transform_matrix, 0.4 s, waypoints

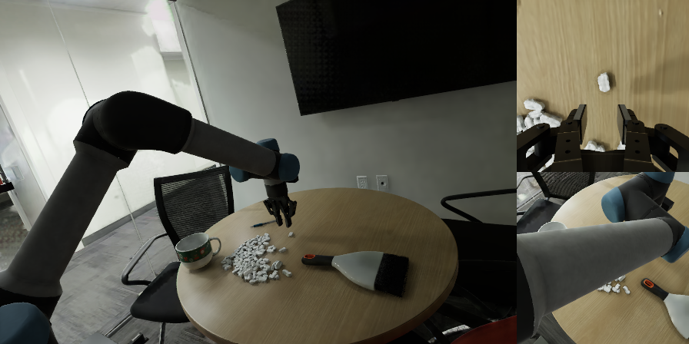R 747 -26 71, 0 0 -100, -13 -99 0, 30. Camera -30 -534 529, 78 57 -27, 52 -82 -23
matrix: 0.991 -0.131 -0.003 0.747 -0.131 -0.991 0.004 -0.026 -0.003 -0.003 -1.000 0.071; gripper: 0.030

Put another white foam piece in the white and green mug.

matrix: 1.000 0.002 -0.002 0.768 0.002 -1.000 0.001 -0.030 -0.002 -0.001 -1.000 0.033
